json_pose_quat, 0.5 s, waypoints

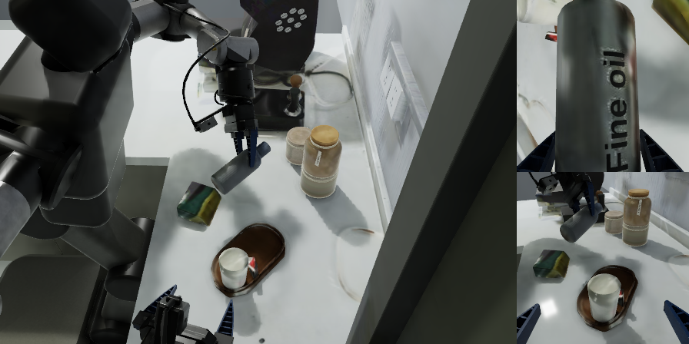R 266 -324 211, 25 93 -26, 97 -26 0, 100. L 331 89 142, 12 -66 -74, -42 64 -64, 60. Camera 373 -691 912, -1 70 -72, 100 2 0
{"right": {"position": [0.266, -0.324, 0.211], "rotation": [0.371, -0.630, -0.482, -0.483], "gripper": 0.100}, "left": {"position": [0.331, 0.089, 0.142], "rotation": [0.022, 0.222, -0.906, 0.360], "gripper": 0.060}}

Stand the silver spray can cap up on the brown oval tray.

{"right": {"position": [0.267, -0.324, 0.211], "gripper": 0.101}, "left": {"position": [0.336, 0.035, 0.133], "rotation": [-0.093, -0.038, -0.914, 0.393], "gripper": 0.038}}
